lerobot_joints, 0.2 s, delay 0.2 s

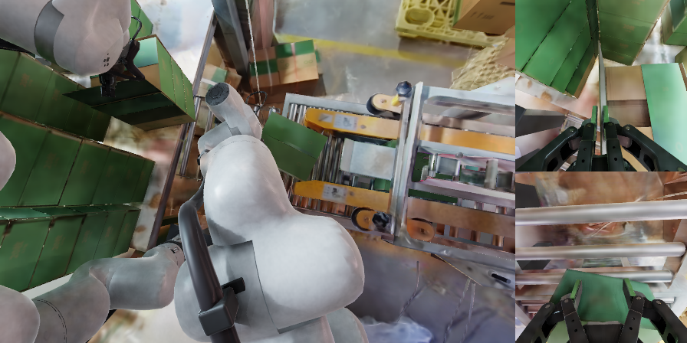R joints 30 31 1 -115 -13 140 -48, 506 66 21, 0 -16 -99, 100 4 -1, 70. L joints 15 -2 -7 -116 37 98 -114, 465 437 339, -27 57 -77, 92 40 -3, 12. Camera 294 -95 833, 9 14 -99, 25 -96 -11
{"right_j1.pos": 30.5, "right_j2.pos": 30.7, "right_j3.pos": 1.2, "right_j4.pos": -114.9, "right_j5.pos": -12.8, "right_j6.pos": 139.7, "right_j7.pos": -48.3, "right_grip.pos": 77, "left_j1.pos": 15.0, "left_j2.pos": -1.9, "left_j3.pos": -7.4, "left_j4.pos": -115.5, "left_j5.pos": 37.3, "left_j6.pos": 97.6, "left_j7.pos": -114.2, "left_grip.pos": 13}

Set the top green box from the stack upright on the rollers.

{"right_j1.pos": 27.2, "right_j2.pos": 23.6, "right_j3.pos": -1.2, "right_j4.pos": -127.7, "right_j5.pos": -15.7, "right_j6.pos": 146.3, "right_j7.pos": -51.0, "right_grip.pos": 77, "left_j1.pos": 15.1, "left_j2.pos": 0.6, "left_j3.pos": -7.1, "left_j4.pos": -107.7, "left_j5.pos": 38.8, "left_j6.pos": 94.7, "left_j7.pos": -110.9, "left_grip.pos": 0}
